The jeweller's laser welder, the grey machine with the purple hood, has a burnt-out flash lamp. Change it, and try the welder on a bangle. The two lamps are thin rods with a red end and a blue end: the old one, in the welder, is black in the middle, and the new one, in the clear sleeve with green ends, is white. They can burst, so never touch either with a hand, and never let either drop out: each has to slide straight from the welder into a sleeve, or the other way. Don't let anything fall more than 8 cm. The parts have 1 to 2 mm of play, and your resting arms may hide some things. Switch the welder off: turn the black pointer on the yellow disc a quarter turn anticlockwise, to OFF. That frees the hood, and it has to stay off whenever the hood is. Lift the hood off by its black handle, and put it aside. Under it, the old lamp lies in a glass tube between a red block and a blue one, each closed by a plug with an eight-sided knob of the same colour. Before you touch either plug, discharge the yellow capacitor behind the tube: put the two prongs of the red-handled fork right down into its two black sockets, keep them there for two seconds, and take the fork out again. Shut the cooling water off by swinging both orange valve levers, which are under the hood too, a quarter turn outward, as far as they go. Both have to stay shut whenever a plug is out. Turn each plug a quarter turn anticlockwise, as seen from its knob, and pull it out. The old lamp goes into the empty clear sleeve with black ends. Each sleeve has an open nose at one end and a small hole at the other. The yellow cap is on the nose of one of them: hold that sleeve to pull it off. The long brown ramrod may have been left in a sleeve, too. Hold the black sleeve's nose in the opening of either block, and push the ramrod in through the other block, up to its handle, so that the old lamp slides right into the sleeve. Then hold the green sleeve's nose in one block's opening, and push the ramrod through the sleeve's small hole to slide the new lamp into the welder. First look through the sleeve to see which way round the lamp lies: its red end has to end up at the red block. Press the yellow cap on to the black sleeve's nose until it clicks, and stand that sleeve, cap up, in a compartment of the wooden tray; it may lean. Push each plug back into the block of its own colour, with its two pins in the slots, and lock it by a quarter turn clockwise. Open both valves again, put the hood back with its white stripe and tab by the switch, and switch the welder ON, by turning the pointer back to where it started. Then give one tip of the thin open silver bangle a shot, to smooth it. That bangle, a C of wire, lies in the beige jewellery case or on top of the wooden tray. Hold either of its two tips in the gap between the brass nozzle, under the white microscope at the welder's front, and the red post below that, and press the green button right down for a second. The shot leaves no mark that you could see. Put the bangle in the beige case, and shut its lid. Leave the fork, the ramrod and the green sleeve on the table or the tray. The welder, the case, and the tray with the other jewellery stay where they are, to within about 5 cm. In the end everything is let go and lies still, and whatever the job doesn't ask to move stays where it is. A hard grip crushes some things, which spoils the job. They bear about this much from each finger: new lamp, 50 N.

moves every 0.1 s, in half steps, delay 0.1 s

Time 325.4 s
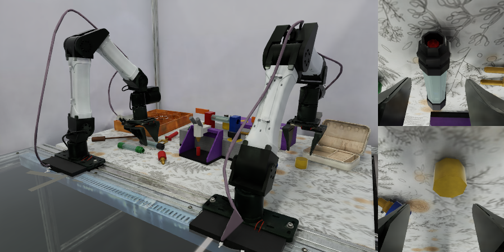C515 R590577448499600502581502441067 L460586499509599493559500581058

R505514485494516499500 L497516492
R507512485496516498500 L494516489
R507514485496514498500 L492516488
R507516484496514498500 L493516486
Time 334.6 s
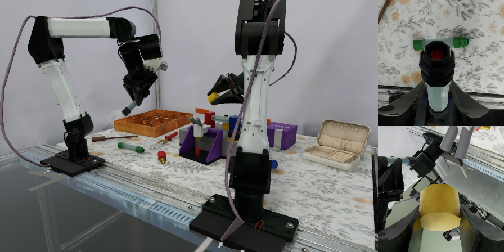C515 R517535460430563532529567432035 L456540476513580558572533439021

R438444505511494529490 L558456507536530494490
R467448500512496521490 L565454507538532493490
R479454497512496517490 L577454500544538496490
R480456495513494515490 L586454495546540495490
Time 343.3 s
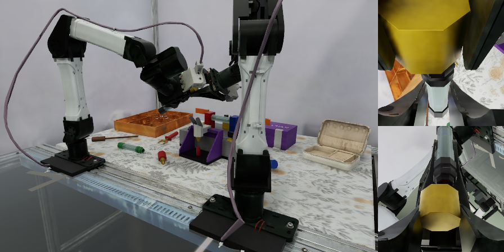C515 R501529462420548535520577439035 L489541469547548574521576438021

R506516501495504496490
R506516501495504496490
R504514500495504496490
R503512499497504497490
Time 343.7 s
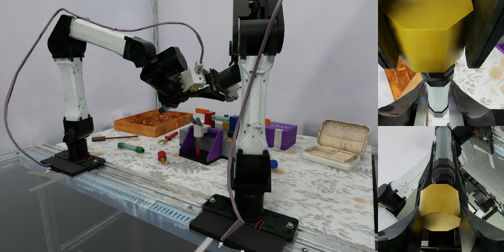C515 R501529462420549535520576439035 L489541469547548574521576438021

R502506501
hold
hold
hold
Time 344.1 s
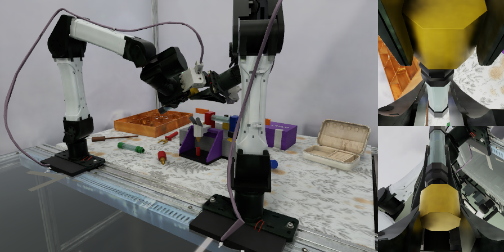C515 R502531462421551535520575437035 L489541469547548574521576438021

hold
R496498505
R490500507
R487506509
R482510510
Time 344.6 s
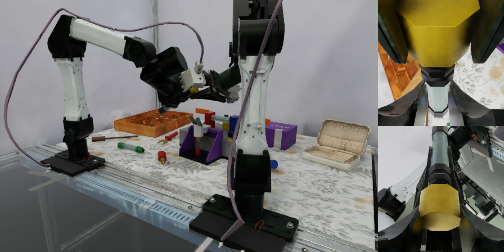C515 R501531462422550536520576438035 L489541469547548574521576438021

R481512509
R482512510
R482512511
R482512511
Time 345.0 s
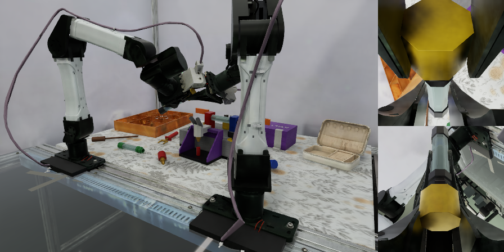C515 R499532463421550536520576438035 L489541469547548574521576438021

R482514511
R482514511
R479514512
R477514512
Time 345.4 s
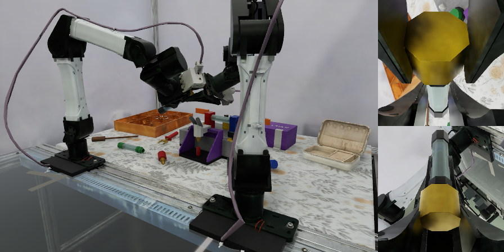C515 R497533464422551537520576438035 L489541469547548574520576438021

R480514511 L503500497
R480514511 L506500496
R477516512 L508500497
R481514509 L508500497
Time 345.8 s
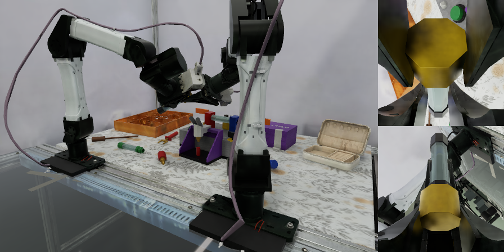C515 R495534465422551537520576438035 L488541469546548574519577439021

R483512508 L508500497
R485512509 L509500495496502494490
R486512507 L511500496496500494490
R486512507 L511500496496500494490
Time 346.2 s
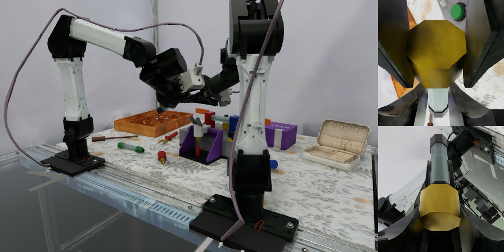C515 R495534465422551537519576437035 L488541469546548575518577439021

R486512507 L511500496496500494490
R486512507 L511500494496502494490
R486512507 L511500494496502494490
R488510508 L511500494496502494490
R491508505 L509500495495502496490
R491508500 L510500493496502494490
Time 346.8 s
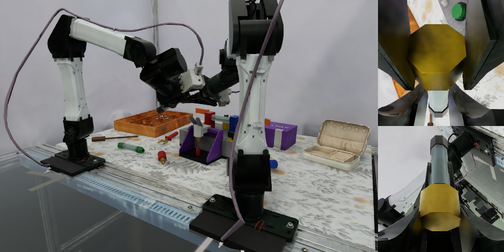C515 R494535466422551538520576438035 L488541470545548575519577439021

R494508499 L513500491494502493490
R494508499 L513500491494502493490
R494508499 L513500491494502493490
R494506499 L513500491495502491490
R496506500 L513498491495502491490
R496506500 L515498491495502491490
R496506500 L515500491495502491490
R496506500 L513498491495502491490
R494506499 L513500491495502491490
R496506500 L515500491495502491490
R496506498 L516498490495502491490
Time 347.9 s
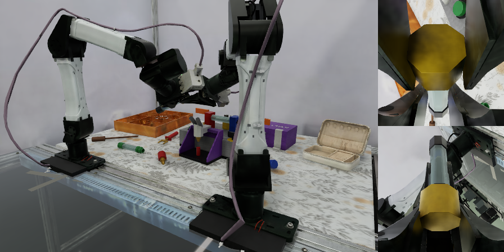C515 R494535466422550537520576438035 L487541470544549575518578440021

R498506499 L518498490493502490490
R498504499 L518498490494502489490
R498504499 L518498489494502489490
R499504497 L518498489494502489490
R499504497 L518498489494502489490
R498504499 L518498489494502489490
R498504499 L518498490494502489490
R499504497 L518498490494502489490
R499504497 L518498490494502489490
R498504499498498499520 L518498490494502489490
R499504497498498499520 L518498490496502489490
R498504499498498499520 L518498490496502489490
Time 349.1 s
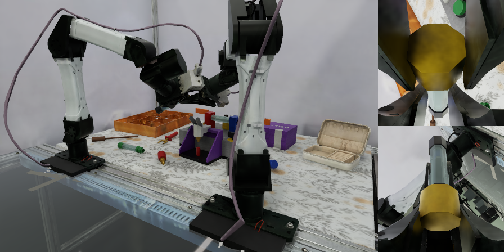C515 R493535466422550537520576438043 L488541470545548575519577439021

L502502496
R511494500 L486506502502500510490
R515492500 L478510505504500515490
R515492500 L475510506503500517490
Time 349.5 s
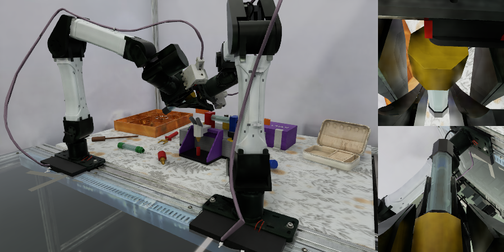C515 R491537466421551535521575438054 L492540468551546573526573436021

R528482491 L474510508503500517490
R545472483 L474510508503500517490
R556464477 L474510508505500518490
R560454474 L474510508505500518490
R551450470 L474510510505500518490
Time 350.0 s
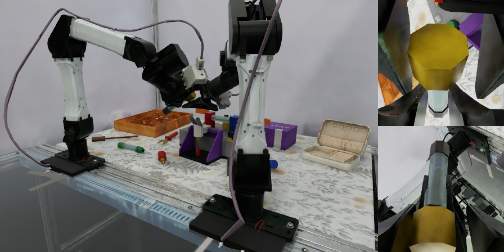C515 R496536466422552535521574436054 L493540468551546573526572436021

R531456470 L474510510505500518490
R527458470 L472510509505500518490
R524460471 L472510509505500518490
R525456474 L472510509504500520490
